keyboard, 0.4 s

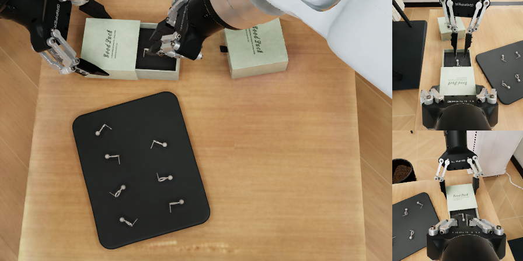R -83 638 308, -56 82 10, 19 1 98, 18. L -152 669 320, 57 82 -4, -7 0 -100, 78. Camera 1160, -4 96 28, 100 4 0

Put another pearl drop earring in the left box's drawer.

R> d10 r2 s47 e2 l3 L> x7
